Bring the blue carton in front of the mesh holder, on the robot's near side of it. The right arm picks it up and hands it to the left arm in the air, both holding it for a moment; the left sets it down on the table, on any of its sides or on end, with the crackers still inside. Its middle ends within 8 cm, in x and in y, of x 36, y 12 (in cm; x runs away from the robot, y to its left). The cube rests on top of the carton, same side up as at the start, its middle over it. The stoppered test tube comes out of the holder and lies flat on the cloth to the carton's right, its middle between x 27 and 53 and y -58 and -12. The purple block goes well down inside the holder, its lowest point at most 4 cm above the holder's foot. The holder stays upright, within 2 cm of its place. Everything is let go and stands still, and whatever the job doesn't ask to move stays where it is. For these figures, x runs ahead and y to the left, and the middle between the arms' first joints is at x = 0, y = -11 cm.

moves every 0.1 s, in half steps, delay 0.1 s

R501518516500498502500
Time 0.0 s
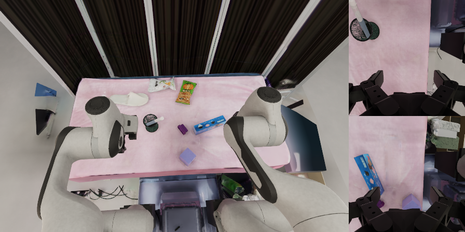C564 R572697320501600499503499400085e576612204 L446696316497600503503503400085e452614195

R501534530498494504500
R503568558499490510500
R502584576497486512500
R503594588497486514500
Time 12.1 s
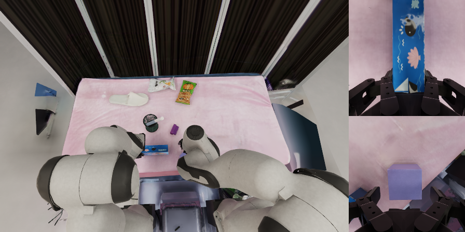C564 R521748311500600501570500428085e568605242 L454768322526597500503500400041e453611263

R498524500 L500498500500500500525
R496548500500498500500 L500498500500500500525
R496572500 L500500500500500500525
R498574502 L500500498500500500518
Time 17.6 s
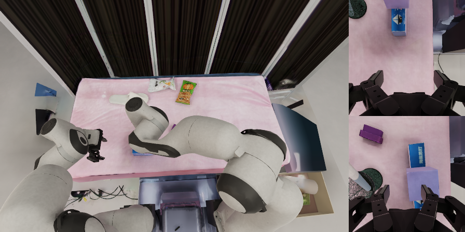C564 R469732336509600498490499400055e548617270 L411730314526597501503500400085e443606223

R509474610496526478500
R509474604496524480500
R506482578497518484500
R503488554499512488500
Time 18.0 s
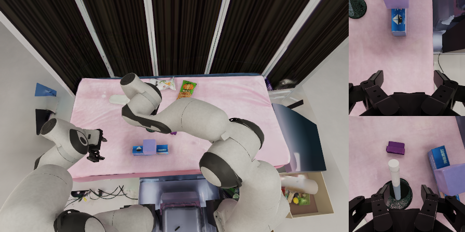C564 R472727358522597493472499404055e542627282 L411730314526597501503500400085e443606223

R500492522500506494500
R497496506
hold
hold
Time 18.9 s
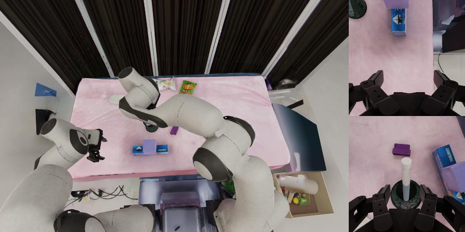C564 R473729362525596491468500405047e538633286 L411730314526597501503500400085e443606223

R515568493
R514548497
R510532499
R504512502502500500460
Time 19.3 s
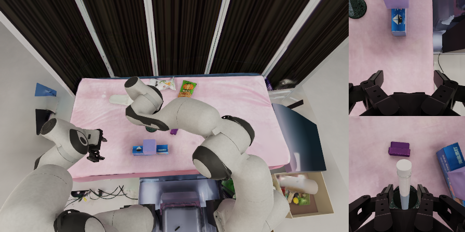C564 R476741361525596491468499405042e539634287 L411730314526597501503500400085e443606223

R502504502502500500460
R502500500500500500461
R502500500500500500471
R502500500500500500480
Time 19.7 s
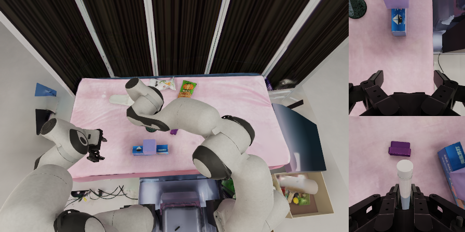C564 R476742361525596491468500405020e539633287 L411730314526597501503500400085e443606223

R500500500500500500481
R500500500500500500481
R506474498
R510448497
R517410493
R517396491
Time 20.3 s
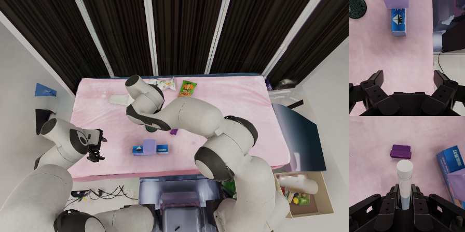C564 R478735361525596492468500405019e540631285 L411730314526597501503500400085e443606223

R519394490
R519396492
R539422491497488512490
R559446487494476525490
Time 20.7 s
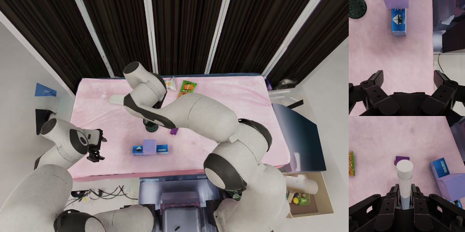C564 R482713359524597492470500405019e546622278 L411730314526597501503500400085e443606223

R587518485493466539490
R591570484492458547490
R587604483492456551490
R579592485492460547490
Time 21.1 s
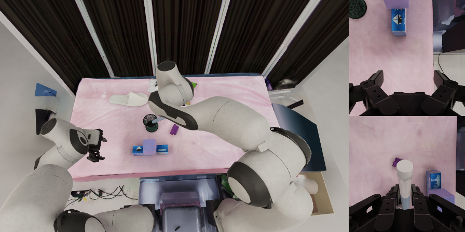C564 R499718357499599489498489401019e559613269 L411730314526597501503500400085e443606223

R543544490497476530490
R541544491494474529490
R523528492498478520490
R554554494495476531490
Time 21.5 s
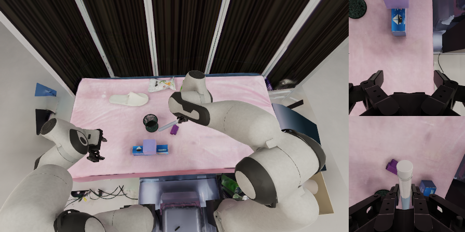C564 R510731354479596483522487403019e564612269 L411730314526597501503500400085e443606223

R536536499498480522490
R549554492493474535490
R567568490493462541490
R583592489490460549490
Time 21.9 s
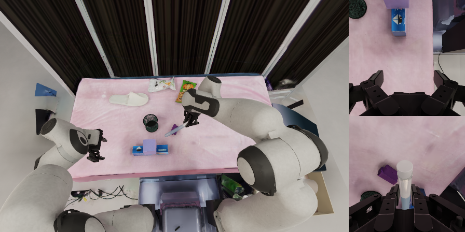C564 R520741352464590474542491410019e569615275 L411730314526597501503500400085e443606223

R586598497492462545490
R532584503496476526490
R502576506499492510490
R490556503
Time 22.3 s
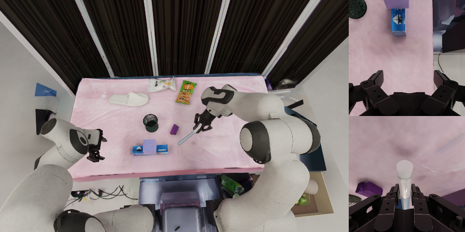C564 R534761350450577460562499421019e577626292 L411730314526597501503500400085e443606223

R494538500
R500518506
R498514504
R498508502
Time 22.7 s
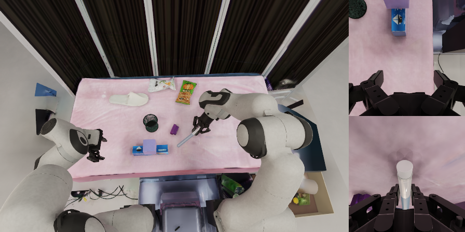C564 R534768350450577460562500421019e577630296 L411730314526597501503500400085e443606223

R498504504
R496498504
R498498504
R498500502
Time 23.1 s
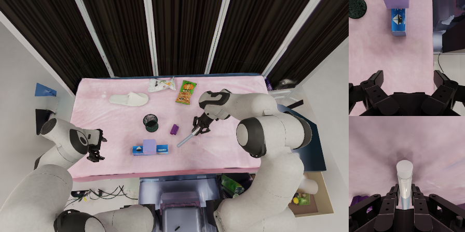C564 R534769350450577461562500421019e577631297 L411730314526597501503500400085e443606223

hold
R498500502500500500526
R498498500500500500526
R500498500500500500526
R502500500500500500517
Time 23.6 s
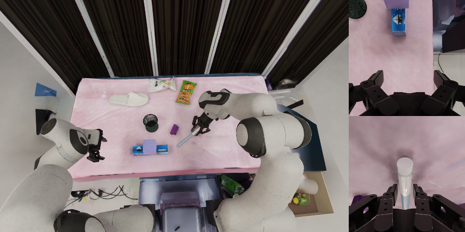C564 R533769351450577461562500421032e577631297 L411730314526597501503500400085e443606223

R506480503500500500508
R509458507
R494432521496490502520
R480422528494480502520
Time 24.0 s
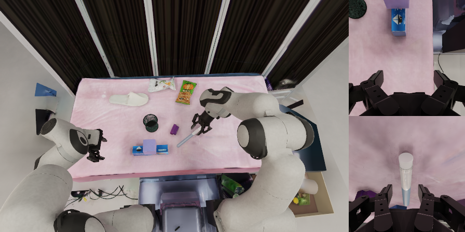C564 R534763352450577460563501422047e576630296 L411730314526597501503500400085e443606223

R437456543488466505517
R408492548487456507508
R394520551485452509500
R404514554487456507500
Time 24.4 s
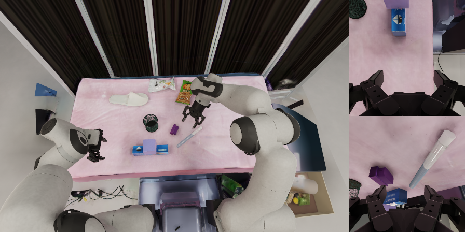C564 R519756359459571442581500441065e572638302 L411730314526597501503500400085e443606223

R437494543488468505500
R457494534492478503500
R483502515496490502500
R497502508
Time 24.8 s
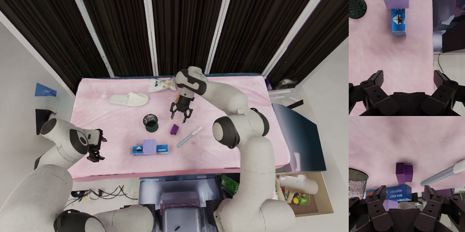C564 R506756366470565430592500460065e564658313 L411730314526597501503500400085e443606223

R506498501
R504498500
hold
hold
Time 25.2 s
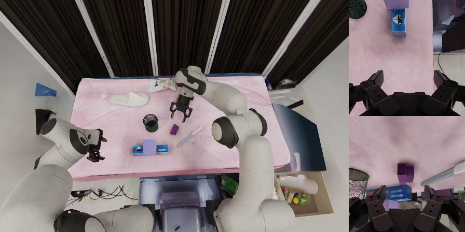C564 R506756366470564430592500461065e564660313 L411730314526597501503500400085e443606223

hold
hold
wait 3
R495516490500498500491
R493534483500498500491
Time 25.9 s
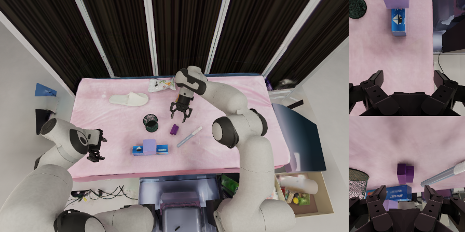C564 R506757366470564430592500461064e564660313 L411730314526597501503500400085e443606223

R488552475500498500494
R490558477
R493544485
R495530492
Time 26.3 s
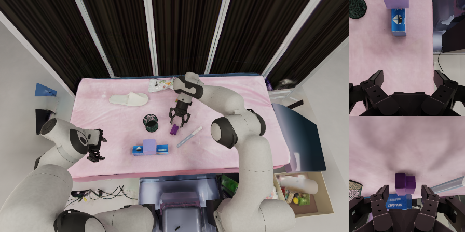C564 R504766361471564429592500461056e563662314 L411730314526597501503500400085e443606223

R498512498502500500460
R500504500502500500460
R502500500500500500460
R502500500500500500460
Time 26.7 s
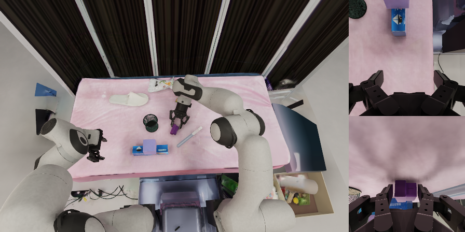C564 R504769361471565430592500461034e563662314 L411730314526597501503500400085e443606223

R502500500500500500466
R500500500500500500466
R500500500500500500466
R500478500
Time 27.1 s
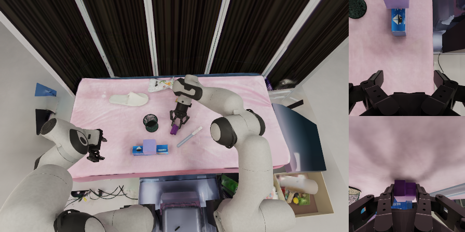C564 R504769361471565430592500461034e563662314 L411730314526597501503500400085e443606223

R500454500
R496410500
R494386500504500498490
R472382500521500492490
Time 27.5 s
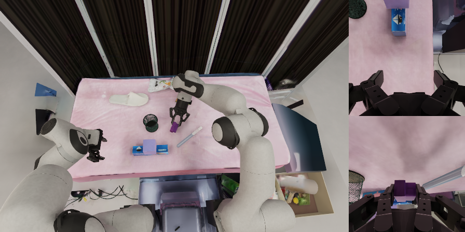C564 R504757361471566430592500461034e563654310 L411730314526597501503500400085e443606223

R452390500537500485490
R431420496550500478490
R426446498554502475490
R428474504556502475490
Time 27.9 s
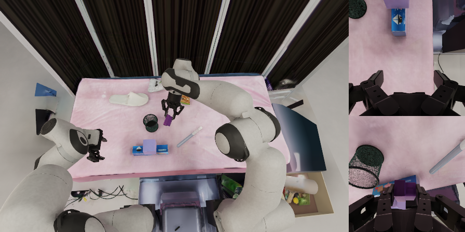C564 R493735363480585452592500462034e558634297 L411730314526597501503500400085e443606223

R430480506556502475490
R428478508558502473490
R428476506558502473490
R432484508556502475490
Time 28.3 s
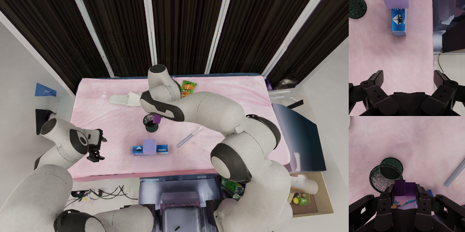C564 R477730364497600491592500461034e550624283 L411730314526597501503500400085e443606223

R433490512554502477490
R458518507537502485490
R478538506519502492490
R501532512
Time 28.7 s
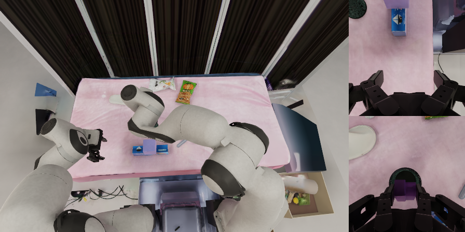C564 R465730364510597523592500460034e542623277 L411730314526597501503500400085e443606223

R501508512
R496492498
R498496496
hold
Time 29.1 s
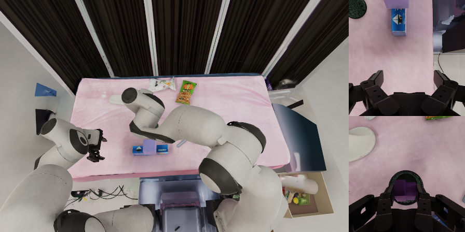C564 R465732366510596524592500460034e541624278 L411730314526597501503500400085e443606223

hold
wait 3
R500520500
R500540500
R500558500
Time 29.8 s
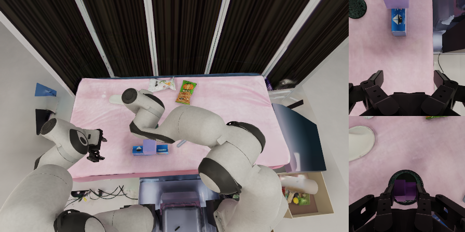C564 R465736365510597524592500460034e540626279 L411730314526597501503500400085e443606223

R500560502
R500550502
R500544500
R500532500
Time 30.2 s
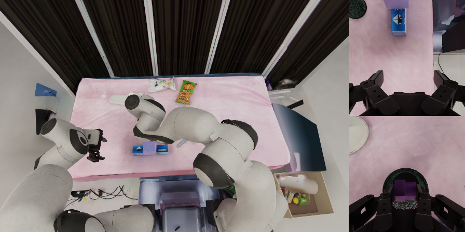C564 R465746365510597524592500460034e538629282 L411730314526597501503500400085e443606223

R502526500
R502516502
R500512502
R500506500
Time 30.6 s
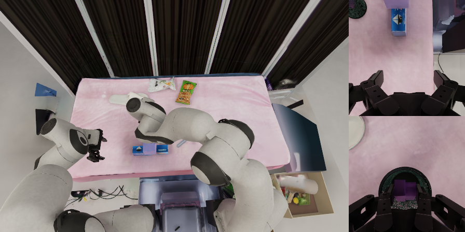C564 R466751365510597524592500460034e537631283 L411730314526597501503500400085e443606223

hold
hold
hold
hold
hold
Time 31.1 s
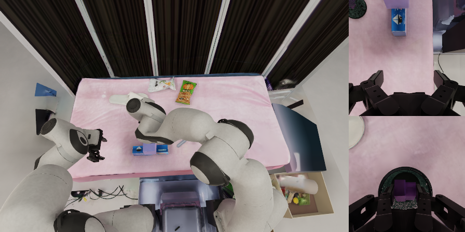C564 R465752365510596524592500460034e536632284 L411730314526597501503500400085e443606223

hold
hold
hold
R500498500500500500514
R500498500500500500508
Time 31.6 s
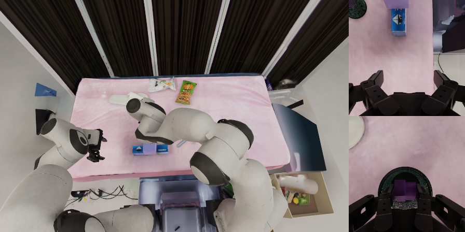C564 R465752365510596524592500460034e536632283 L411730314526597501503500400085e443606223

R500498500500500500508
hold
R500480500
R500460500
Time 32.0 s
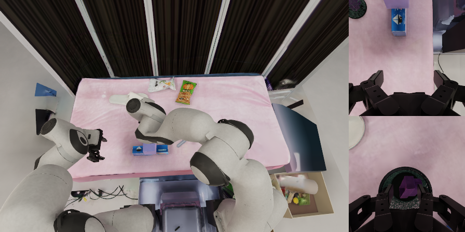C564 R465751366510596525592500460042e537631283 L411730314526597501503500400085e443606223

R502438498498500500540
R500432496498500500540
R502414498498500500540
R500394500498498500531
